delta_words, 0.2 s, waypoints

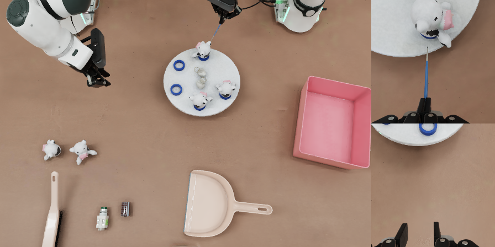R -296 827 460, 31 95 0, 18 -6 -98, 35. L 124 876 745, -8 99 -11, -82 0 57, 3. Camera 1047, -2 94 34, 100 2 0

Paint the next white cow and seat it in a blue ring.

R right 1 near 1 tipaway 0 open 1 L left 15 down 6 near 12 tipaway 1 close 3
